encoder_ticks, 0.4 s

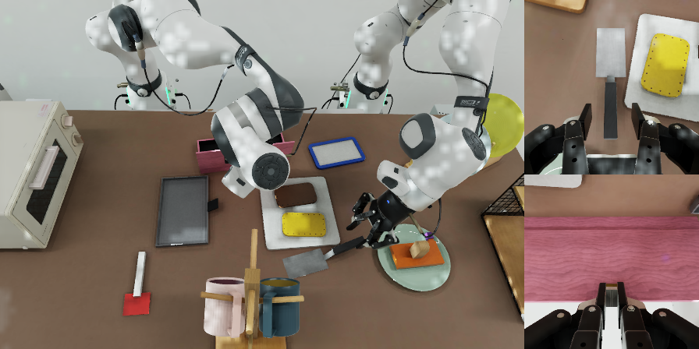R joints 32 45 -2 -58 18 61 25, 430 -39 139, -70 -12 -70, 16 -99 1, 13. L joints 31 28 -49 -111 -13 143 76, 654 232 84, 14 -48 -86, -96 -27 0, 50. Camera 1059 -28 894, -59 3 -81, 2 100 3
2417,2562,2025,1383,2255,2746,2334,13,2404,2365,1495,788,1905,3675,2914,50

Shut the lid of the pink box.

2456,2389,2014,1135,2220,2921,2325,0,2404,2366,1495,789,1905,3675,2914,50
